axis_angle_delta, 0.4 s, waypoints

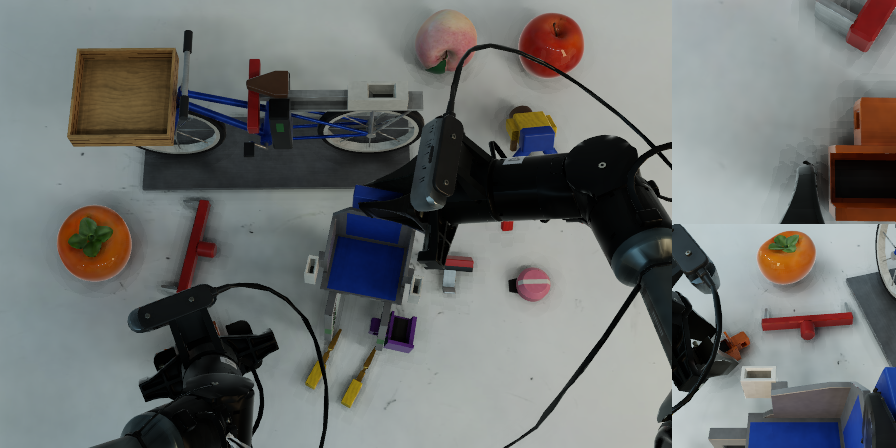R 398 -40 178, 11 85 -51, 98 -17 -7, 14. L 282 142 19, 45 22 -87, 40 -92 -2, 53. Camera 96 -8 934, 34 1 -94, 2 -100 0

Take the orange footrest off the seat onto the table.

right position: 1.6 -1.2 0.0; rotation: -0.28 -0.76 -0.59 4.3; gripper: 0.0
left position: -1.6 -0.8 3.4; rotation: -0.06 0.91 0.41 0.7; gripper: 5.4
